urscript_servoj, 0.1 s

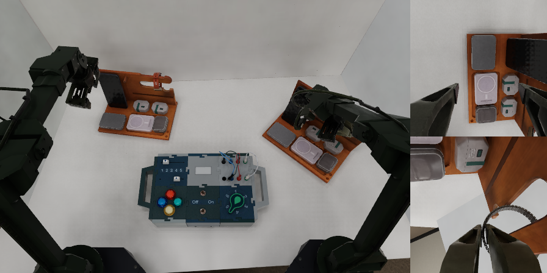R joints 2 23 16 -46 71 -28, 363 -447 142, -19 -68 -71, 83 -49 26, 3. L joints 5 21 -4 6 62 -82, 485 339 220, 18 14 -97, 97 -17 16, 67. Camera -3 -1 871, 46 0 -89, -3 -100 -2
servoj([0.0367, 0.4059, 0.2873, -0.8024, 1.2389, -0.4863]) # right
rq_move(244) # right
servoj([0.0857, 0.3657, -0.0677, 0.1014, 1.0800, -1.4284]) # left
rq_move(3) # left

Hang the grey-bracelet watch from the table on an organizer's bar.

rq_move(162) # right
rq_move(0) # left
